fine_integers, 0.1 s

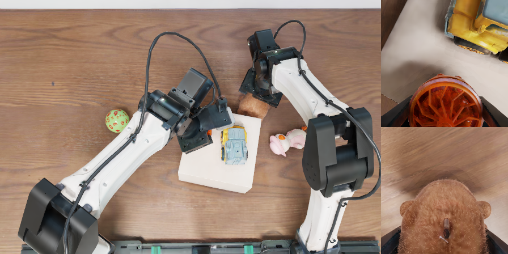R 423 -170 50, 17 -7 -98, -44 -90 -1, 61. L 279 2 138, 12 -34 -93, -95 -31 -1, 51. Camera 34 34 879, 33 -1 -94, -1 -100 1
42334,-17004,5033,30197,-6942,2840,6107,27893,238,13767,23416,-17127,4493,5059

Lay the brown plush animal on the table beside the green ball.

41859,-17073,6751,30164,-6799,2632,1946,27343,410,11851,23446,-17241,3843,855
